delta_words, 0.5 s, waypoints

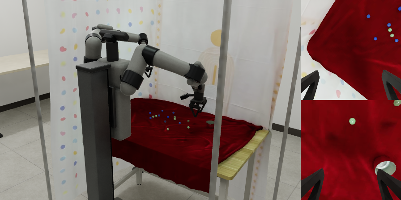R 282 711 1722, 0 100 0, 47 -1 88, 75. L -16 552 2044, 14 98 17, 9 15 -98, 89. Camera 825, 0 34 94, 100 0 0

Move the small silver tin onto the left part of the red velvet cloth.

R right 83 down 19 away 49 ccw 8 open 1 L left 20 down 42 away 61 tipnear 7 cw 8 tipleft 7
